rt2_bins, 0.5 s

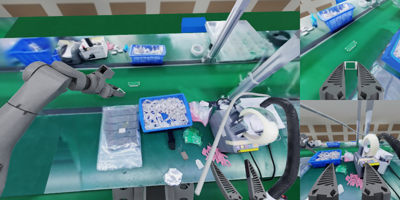R 306 -255 160, 94 1 -34, 0 -100 -2, 119. L 674 200 45, 36 -34 -87, -67 -74 1, 50. Camera 306 36 651, 46 -1 -89, -1 -100 1

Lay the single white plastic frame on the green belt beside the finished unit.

0 128 128 128 128 128 128 3 136 130 115 128 128 128 160
